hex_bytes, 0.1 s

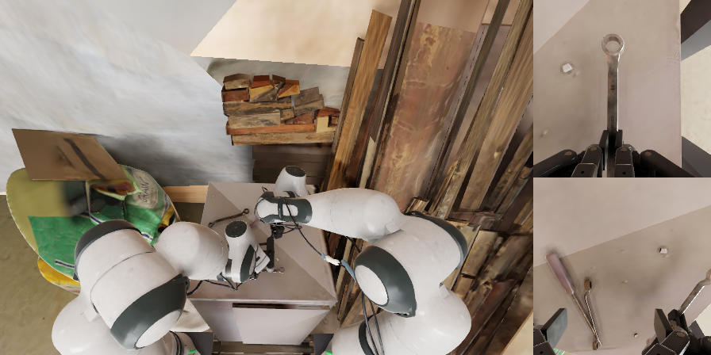R 29 951 492, -23 97 -11, 43 0 -90, 89. L -7 1042 352, 20 98 -3, -1 -3 -100, 11. Camera 1107, 2 78 63, 100 -3 0

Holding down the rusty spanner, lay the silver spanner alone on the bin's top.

8008007FB80080080001580F81A8547FC7FB7F7FFF
